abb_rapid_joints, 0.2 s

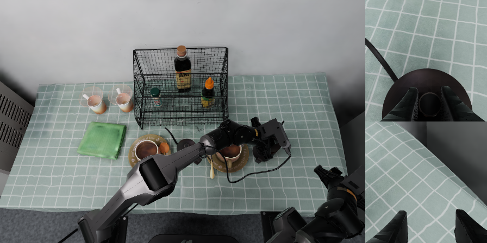R joints -60 28 -25 13 43 -16, 129 -430 203, 51 -54 -66, -73 -68 0, 36. L joints -59 137 -120 -31 35 40, 272 -284 133, 13 -73 -68, -99 -17 0, 16. Camera 0 -2 873, 43 3 -90, -2 -100 -5
T_ROB_R: MoveAbsJ [-59.6,28.4,-24.6,13.1,43.4,-16.2], vmax, fine, tool0;
T_ROB_R: g_MoveTo 35.7;
T_ROB_L: MoveAbsJ [-58.7,137.1,-120.5,-31.3,34.5,40.4], vmax, fine, tool0;
T_ROB_L: g_MoveTo 15.6;

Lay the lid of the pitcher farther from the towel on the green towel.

T_ROB_R: g_MoveTo 35.6;
T_ROB_L: MoveAbsJ [-58.6,136.7,-119.7,-31.8,34.0,40.8], vmax, fine, tool0;
T_ROB_L: g_MoveTo 0.0;
